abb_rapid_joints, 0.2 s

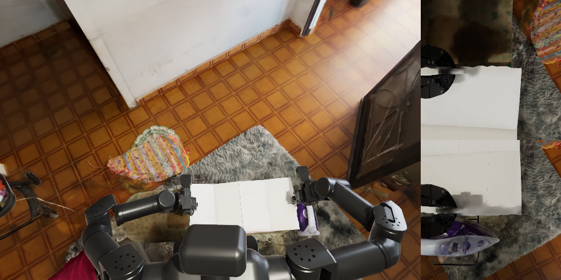R joints -51 -78 85 -99 -112 46 -31, 278 -415 91, 1 -1 -100, 1 -100 1, 9. L joints -49 43 -92 -105 130 16 68, 274 112 66, 0 -1 -100, 2 -100 1, 9. Camera 68 -5 1410, 40 0 -92, -5 -100 -2
T_ROB_R: MoveAbsJ [-50.6,-77.6,85.1,-98.7,-111.7,45.9,-30.6], vmax, fine, tool0;
T_ROB_R: g_MoveTo 9.2;
T_ROB_L: MoveAbsJ [-48.8,43.1,-92.3,-105.4,129.7,15.7,68.2], vmax, fine, tool0;
T_ROB_L: g_MoveTo 9.1;

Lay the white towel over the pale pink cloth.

T_ROB_R: MoveAbsJ [-49.3,-75.3,86.1,-96.0,-109.8,44.6,-28.6], vmax, fine, tool0;
T_ROB_R: g_MoveTo 0.0;
T_ROB_L: MoveAbsJ [-47.9,42.5,-93.2,-102.4,128.3,16.2,65.7], vmax, fine, tool0;
T_ROB_L: g_MoveTo 0.0;
